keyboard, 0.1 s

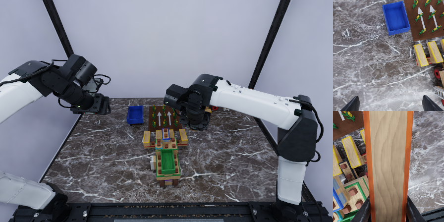R 107 446 433, 13 89 43, 94 2 -33, 31. L -263 375 448, 10 86 51, 99 -5 -12, 75. Camera 660, -1 65 76, 100 1 0

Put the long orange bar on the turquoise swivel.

R> a12 s3 i3 q5 l3 x31 L> d24 r6 s1 i2 q4 l3
